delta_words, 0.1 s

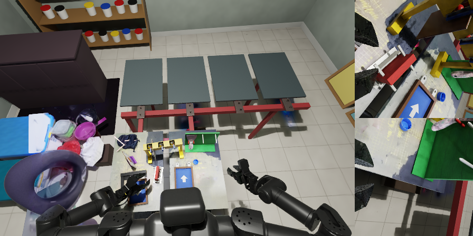R 341 1189 263, -19 82 54, 94 0 33, 31. L -235 1247 212, 50 68 54, 72 2 -69, 40. Camera 1351, -2 88 48, 100 2 0

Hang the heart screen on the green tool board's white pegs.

R open 1 L left 34 down 12 away 3 tipnear 1 cw 15 tipleft 3 open 1
